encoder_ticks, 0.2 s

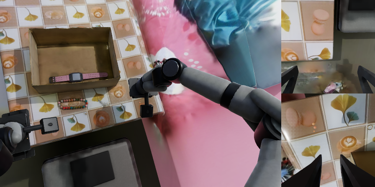R joints -80 55 -97 -94 -40 -38 -40, 360 -222 108, 2 1 -100, 15 99 1, 28. L joints -54 73 -76 -142 -5 58 -59, 288 176 131, -5 -1 -100, -100 -1 5, 90. Camera 213 5 798, 19 -32 -93, -26 -93 27
1139,2678,949,979,1589,1618,1594,28,1432,2875,1189,436,1985,2711,1382,90

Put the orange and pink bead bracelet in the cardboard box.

1171,2694,930,983,1548,1637,1626,28,1432,2875,1189,436,1985,2711,1382,89
